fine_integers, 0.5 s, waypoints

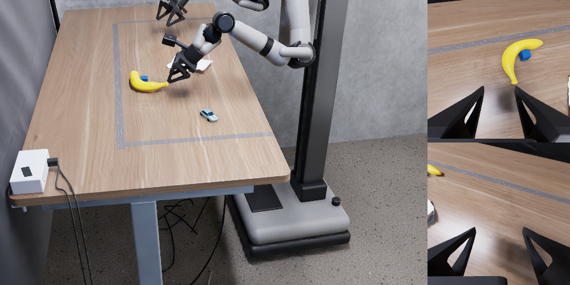R 519 -241 83, 70 25 -67, 34 -94 0, 89. L 556 267 73, 66 -18 -73, -25 -97 0, 57. Base. Camera 735 1794 806, -17 -82 -55, -98 21 0
51888,-24097,8303,-27041,-4725,-12082,8899,55603,26718,7297,28088,-3605,11135,5735,0,0,0

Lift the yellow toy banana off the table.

51892,-24120,8296,-27044,-4722,-12083,8899,61357,22701,7614,28268,-4381,10185,5888,19,-8,-12
